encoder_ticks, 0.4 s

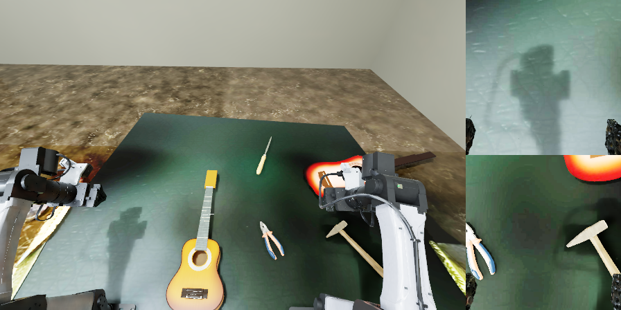R joints -13 77 98 -85 -5 -12, 271 -405 301, 45 0 -89, 0 -100 0, 94. L joints 12 77 98 -84 6 10, 272 401 301, 46 -1 -89, 0 -100 1, 94. Camera -77 -66 857, 70 1 -71, 2 -100 1
1902,2925,3167,1081,1989,1913,94,2184,2921,3162,1087,2116,2159,94

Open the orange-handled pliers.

1946,2845,3020,1179,1994,1946,35,2184,2921,3162,1087,2116,2159,94
